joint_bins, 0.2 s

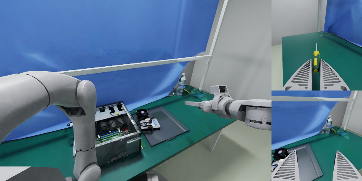R joints -93 -28 28 -141 63 -74 -24, 316 -349 288, 88 2 -47, 1 -100 -2, 119. L joints -1 -3 175 -113 37 -56 -60, -57 529 80, 8 91 -41, 100 -8 2, 25. Base. Camera -242 24 655, 89 -1 -45, -1 -100 0

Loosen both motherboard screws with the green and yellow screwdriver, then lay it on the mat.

128 128 128 128 128 128 128 252 144 133 125 150 128 116 121 0 128 128 128
